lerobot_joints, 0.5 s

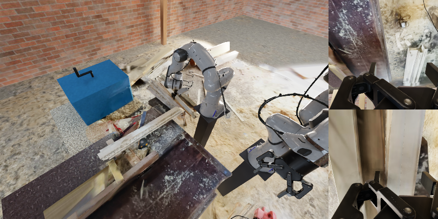R joints -81 64 -3 -115 52 177 -45, -17 -720 -238, -1 1 -100, 100 2 -1, 77. L joints 4 -63 8 -161 4 127 6, 350 315 396, 49 1 -87, -1 100 1, 89. Camera 736 248 967, -34 -56 -76, -86 51 0
{"right_j1.pos": -80.6, "right_j2.pos": 63.6, "right_j3.pos": -2.8, "right_j4.pos": -115.1, "right_j5.pos": 51.9, "right_j6.pos": 177.3, "right_j7.pos": -45.4, "right_grip.pos": 87, "left_j1.pos": 3.7, "left_j2.pos": -63.1, "left_j3.pos": 8.0, "left_j4.pos": -160.9, "left_j5.pos": 3.8, "left_j6.pos": 127.2, "left_j7.pos": 6.3, "left_grip.pos": 100}

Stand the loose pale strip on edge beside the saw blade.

{"right_j1.pos": -81.1, "right_j2.pos": 64.0, "right_j3.pos": -2.5, "right_j4.pos": -114.4, "right_j5.pos": 51.8, "right_j6.pos": 177.3, "right_j7.pos": -45.7, "right_grip.pos": 26, "left_j1.pos": 3.7, "left_j2.pos": -63.1, "left_j3.pos": 8.0, "left_j4.pos": -160.9, "left_j5.pos": 3.8, "left_j6.pos": 127.2, "left_j7.pos": 6.3, "left_grip.pos": 100}
